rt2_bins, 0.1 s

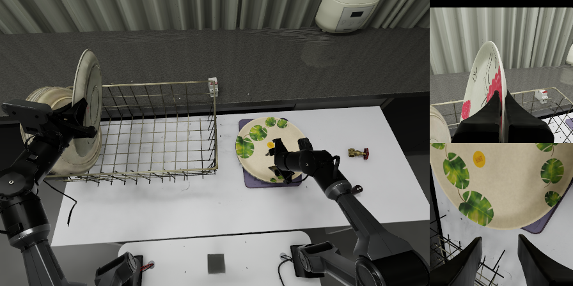R 300 -206 152, 41 24 -88, -87 -20 -46, 40. L 352 305 442, 96 -25 -14, -25 -97 0, 3. Camera 4 5 865, 47 -3 -88, -6 -100 0

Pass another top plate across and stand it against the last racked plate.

0 125 122 120 125 132 123 151 130 138 123 120 133 134 255
